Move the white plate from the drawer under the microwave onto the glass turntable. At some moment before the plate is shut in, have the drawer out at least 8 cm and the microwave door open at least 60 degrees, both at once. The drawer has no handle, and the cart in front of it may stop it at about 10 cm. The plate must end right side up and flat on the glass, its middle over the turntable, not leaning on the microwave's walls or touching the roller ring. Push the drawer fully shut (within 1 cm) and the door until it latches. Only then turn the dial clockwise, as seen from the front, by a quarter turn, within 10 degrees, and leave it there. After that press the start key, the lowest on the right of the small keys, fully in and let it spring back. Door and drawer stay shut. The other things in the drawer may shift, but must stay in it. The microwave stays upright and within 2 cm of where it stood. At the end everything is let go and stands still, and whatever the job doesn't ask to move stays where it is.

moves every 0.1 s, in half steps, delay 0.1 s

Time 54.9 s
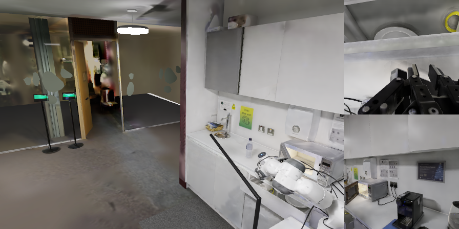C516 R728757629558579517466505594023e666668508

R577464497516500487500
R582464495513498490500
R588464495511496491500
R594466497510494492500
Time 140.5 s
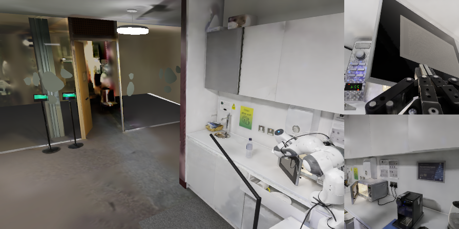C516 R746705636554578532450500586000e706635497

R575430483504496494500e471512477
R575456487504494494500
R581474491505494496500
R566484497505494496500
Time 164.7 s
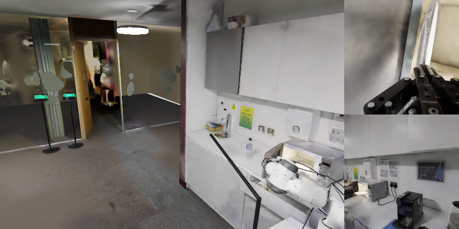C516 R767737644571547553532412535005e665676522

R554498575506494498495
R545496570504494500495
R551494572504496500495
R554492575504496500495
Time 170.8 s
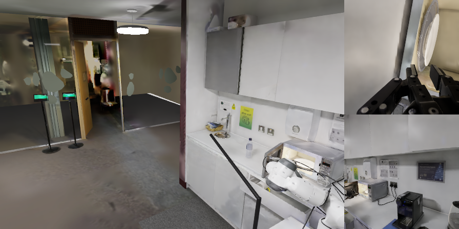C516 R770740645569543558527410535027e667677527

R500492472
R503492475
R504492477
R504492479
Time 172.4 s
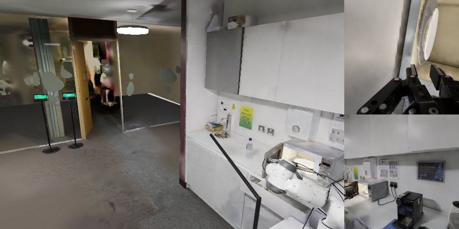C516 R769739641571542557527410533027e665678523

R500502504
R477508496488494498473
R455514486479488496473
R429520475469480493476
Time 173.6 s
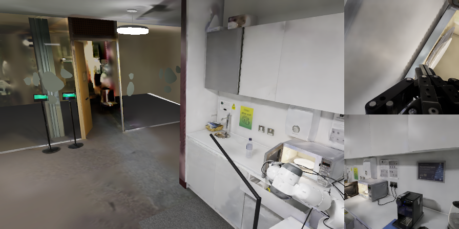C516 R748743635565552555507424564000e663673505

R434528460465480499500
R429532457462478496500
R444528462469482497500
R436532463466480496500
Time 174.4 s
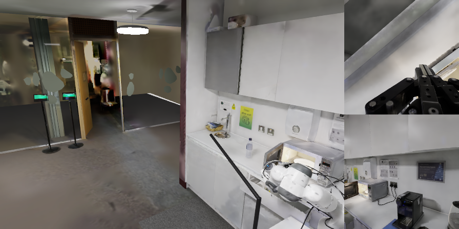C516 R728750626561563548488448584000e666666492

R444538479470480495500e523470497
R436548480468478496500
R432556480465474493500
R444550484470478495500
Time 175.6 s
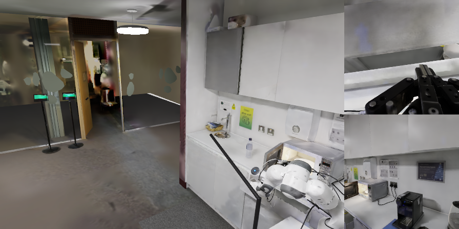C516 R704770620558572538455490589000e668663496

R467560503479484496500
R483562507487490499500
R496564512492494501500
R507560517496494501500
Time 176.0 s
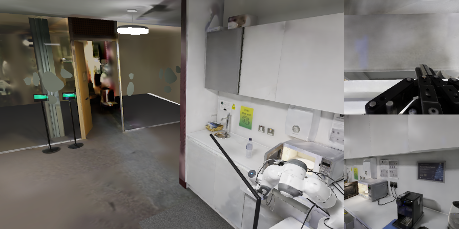C516 R700779619558574534450499587000e667665501

R513556523e485530543
R517538526
R515524526
R513514527
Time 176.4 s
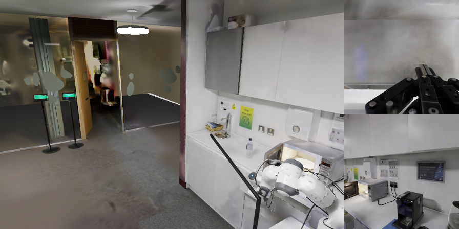C516 R703786621558575533450501586000e666668506

R511508528
R513508527
R515508526
R523508532
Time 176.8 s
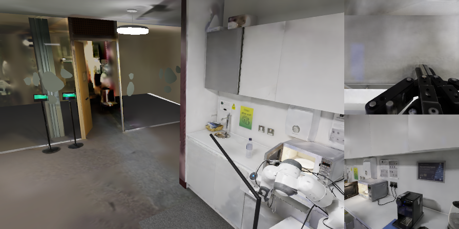C516 R706786623558574533449501586000e666669509

R534506536
R542506539
R545506542
R545506542
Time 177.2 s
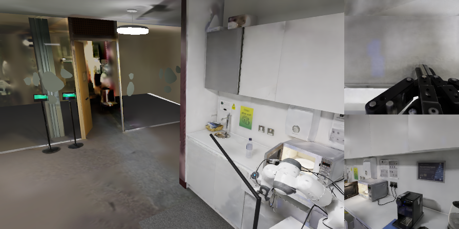C516 R710786625558575533449501586000e666669512

R544506540
R542506539
R542506539
R542506539
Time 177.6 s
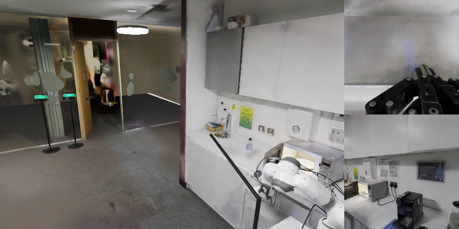C516 R716786629557575533450500586000e667669517

R541506537
R532506532
R527506530
R524506527
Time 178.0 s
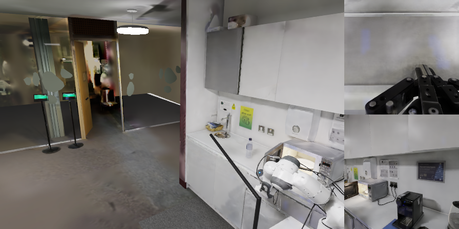C516 R722786633557575533450500586000e669669521

R519506525
R519506525
R519506525
R518506523
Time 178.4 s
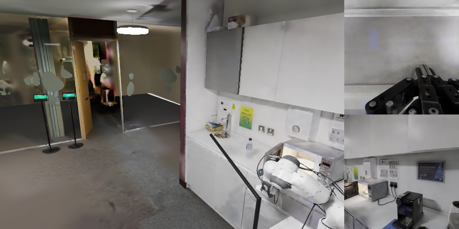C516 R724786634557575533450500587000e669670523

R516506524501494497500
R513506523501494497500
R513506521502494499500
R510506520502494499500
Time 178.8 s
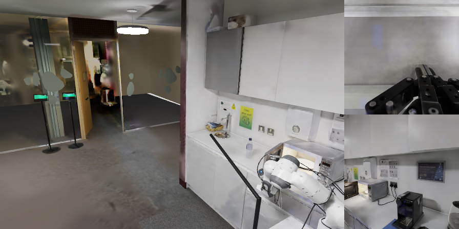C516 R726787635557575533450500587000e670670525

R507504517502494499500
R507504517502494499500
R504504516502494499500
R504504516502494499500
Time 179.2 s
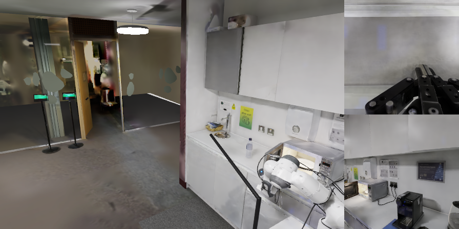C516 R726787636557575533450501586000e670670525

R503504514
R503502512
R504500509
R505498507
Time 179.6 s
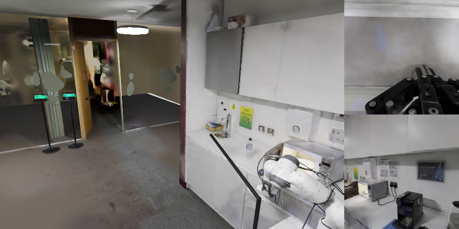C516 R726787637556575534447501585000e670670526

R507496506
R507496506
R507496506
R507496506
R507496506
R507496506
R507496506
R507496506
R484492491
R461488477
R436468465496492491500
R417448454490484485500
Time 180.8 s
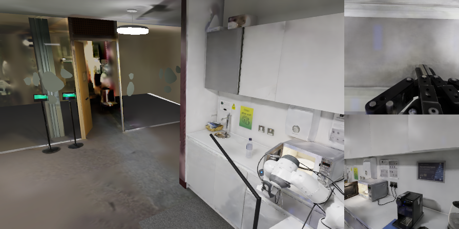C516 R725787637556575535446501584000e670670525

R414430448482476477500
R421420448478472472500
R433418451474468472500
R441418455470468473500
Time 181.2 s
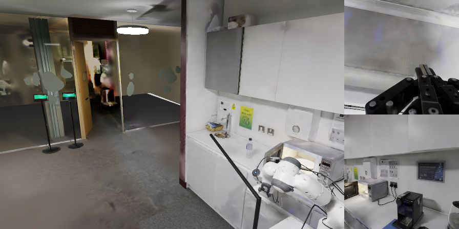C516 R713779634560570539436514576000e667669515

R446422463467470472500
R449424469465470473500
R451428479465472471500
R451428485467472470500
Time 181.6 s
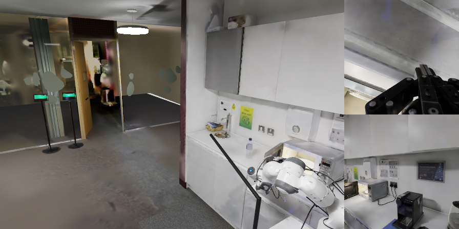C516 R706768633565564541428534560000e668665507

R454430497466472468500
R454430503466474468500
R457432511465474467500
R457432515465474467500
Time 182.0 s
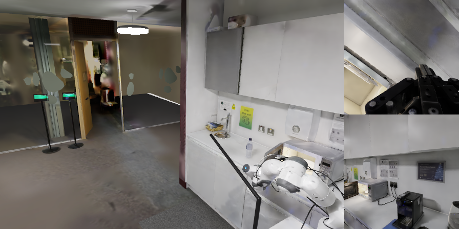C516 R700759635569559542427552544000e669663506

R458436519465474467500
R459438521465476467500
R462442524465476467500
R466442529466476468500
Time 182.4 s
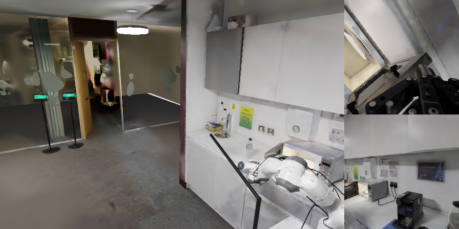C516 R694748642573551545436573522000e670663508

R480444536464478469500
R494446543461478468500
R512452551462480470500
R525454557462482470500
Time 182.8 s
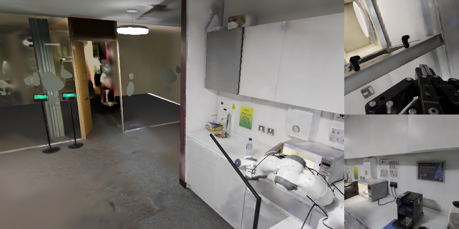C516 R693741650576545547449586501000e670663513

R523466540470488480500
R529468525470490480500
R537468511470488478500
R539476480472488479500
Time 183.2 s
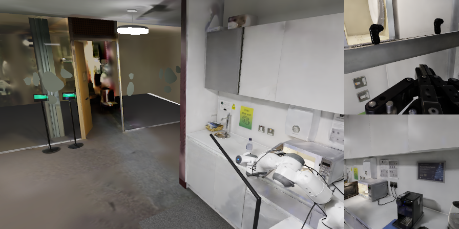C516 R699736660578542547462591483000e672664520

R541482451476490484500
R547488423478492487500
R551492406476490488500
R558496397473488487500
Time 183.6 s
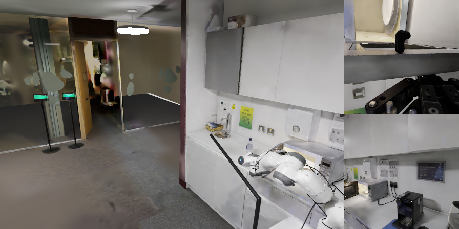C516 R707733658580536547475593472000e674662519

R566502396468488485500
R562508402469488487500
R567512409469488487500
R570512411468488485500
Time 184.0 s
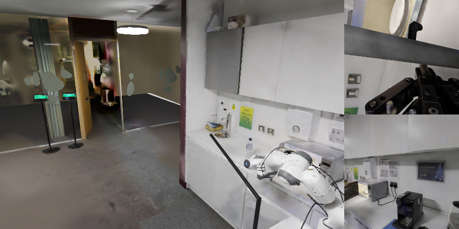C516 R717732648582532548488591460000e677656512

R567514419469488487500
R572514421469490487500
R575516424468490485500e534464456
R569516429469490487500e529470460
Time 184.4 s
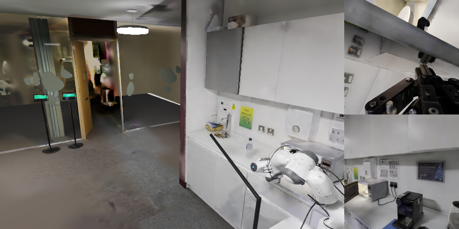C516 R729731641582529549501585448000e680651507

R573516434468490485500
R576514437469490482500
R574514442471490481500
R578516447471490481500
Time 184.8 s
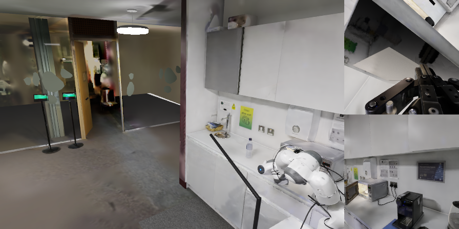C516 R741731635583526549513576437000e682649505

R581514450470490480500
R576512454473492481500
R581510461473492481500
R584508468472492479500
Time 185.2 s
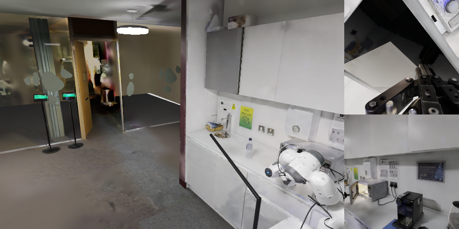C516 R753732630583524550525564428000e683649505

R582508473474494478500
R588506478474494478500
R589506481473494476500
R583504486474494478500
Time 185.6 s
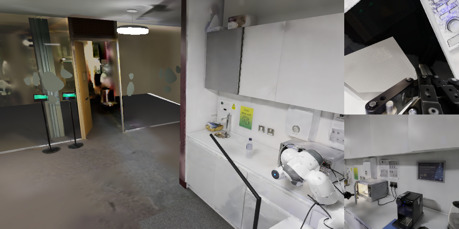C516 R764732629584521550534552422000e683649508

R584504490474494478500e479530543
R585504496473494476500e480532553
R572504501476494477500
R571504510476494477500
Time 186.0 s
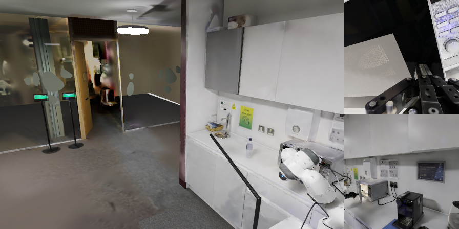C516 R781733628585518550542534416000e682652516

R569502517475494476500
R552502518482494481500
R544502519485496484500
R537502522486496486500
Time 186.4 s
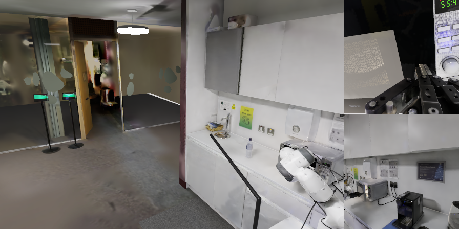C516 R793733629586514550547518414000e683655525

R528502521488496487500
R523502521490496491500
R516502519493496492500
R516500519493496492500
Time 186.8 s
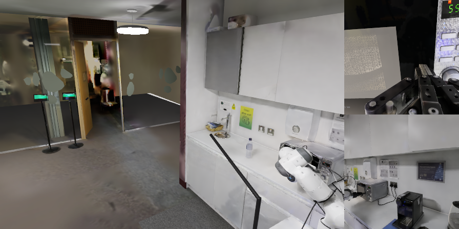C516 R798733631586512550549509413000e684657531

R519500520495496493500
R521498520495498493500
R518496519e501516523
R520496518499500496500
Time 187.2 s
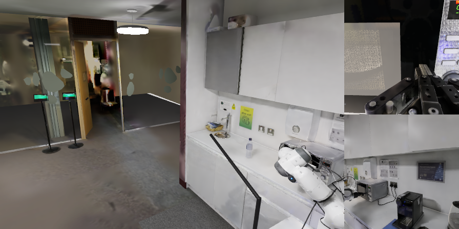C516 R801734632585511551551502414000e685659534

R521496520
R518496519499500498500
R516494517
R513494516
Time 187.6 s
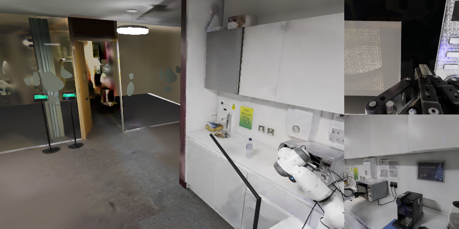C516 R803734634586511551551500414000e685660536

R510494513
R504494511
R503494512
R503494512
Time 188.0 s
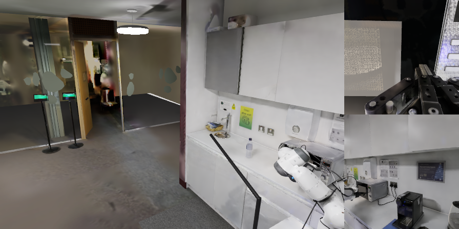C516 R804734634586511550551499414000e686660537

R503494512
R503494512
R503494512
R503494512
R503494512
R503494512
R503494512
R503494512
R503494512
R485498495504500499500
R468500480
R464510454507500495540
R459520430510500492540
R476526415514500488540
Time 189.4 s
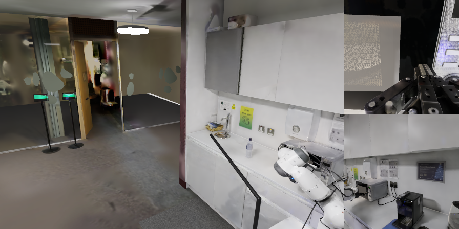C516 R803736632586511550551497414007e684661536

R494526414518500486540
R503522428517498489535
R515518451515496490526
R519512471514496492517
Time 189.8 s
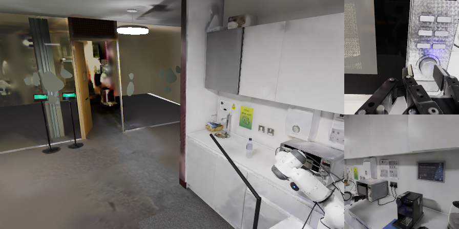C516 R804741620587506549550496413041e680664535

R516506485515496494509
R517502500514496497500
R513498510512496497500
R509496516511496500500
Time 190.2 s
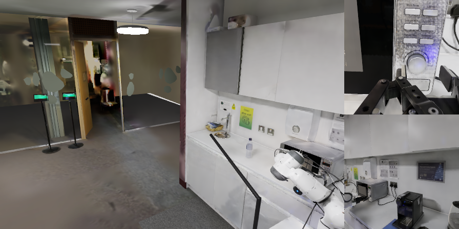C516 R808743617587502549549496413054e680667538

R504494522511494500500
R499494520511494500500
R499494518511494500500
R499494518511494500500
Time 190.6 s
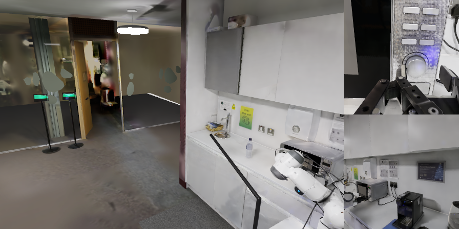C516 R811743618587502549549496413054e682667540

R499494520511494500500
R497492519511494500500
R491492516511496500500
R488492513511496500500
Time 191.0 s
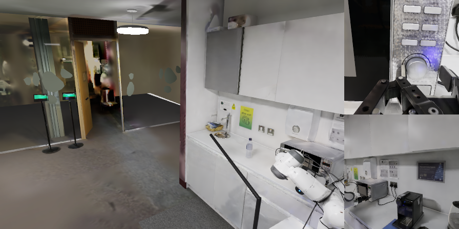C516 R813744619587502549549496413054e683668542

R486494512511494500500
R485494510511496500500
R487494510511496500500
R488494507509496501500
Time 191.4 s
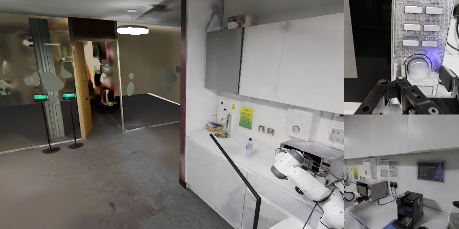C516 R813744620587502550550497413054e683668543

R489494504506496500500
R492494501
R492496501
R495498498
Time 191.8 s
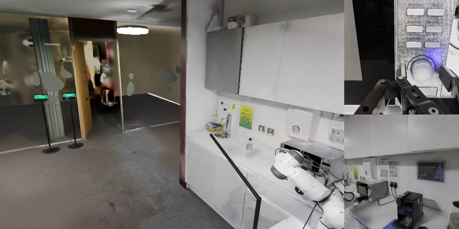C516 R812743621586500551551500414054e683668542

R497498497
R500500494
R501498493
R502498495
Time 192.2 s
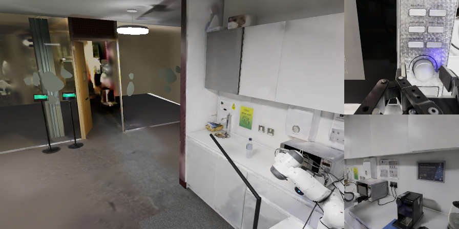C516 R811743621586500552552500414054e682668542

hold
hold
hold
hold
R500498500501502502460
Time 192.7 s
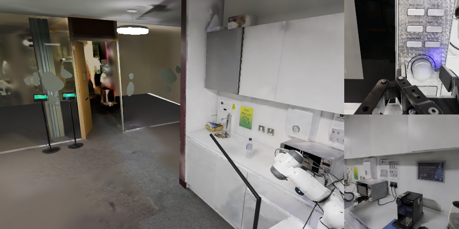C516 R811743621586500552552500414054e682668542

R500498500501502502460
R500500500501502502460
R500502500501502502460
R499504498501502502467
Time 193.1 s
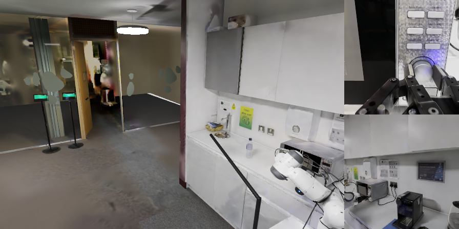C516 R812742621586499552552500414031e682668542

R500504500501502502470
R500504500501502502470
R500504500501502502470
hold
hold
